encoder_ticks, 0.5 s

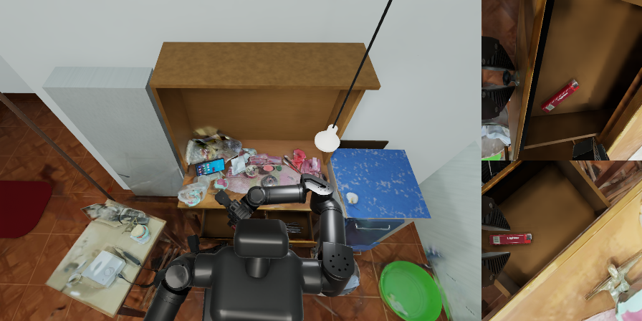R joints -76 -15 92 -107 -142 41 -74, 293 95 20, 14 14 -98, 75 -67 1, 28. L joints 63 23 14 -145 61 41 3, 189 147 -72, 49 -50 -71, 0 -82 58, 20. Camera -128 31 1230, 54 3 -84, 3 -100 -2
1180,1880,3097,833,428,2516,1208,28,2768,2315,2211,404,2745,2518,2086,20

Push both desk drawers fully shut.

1209,1825,3093,753,452,2453,1191,0,2768,2315,2211,404,2745,2518,2086,6
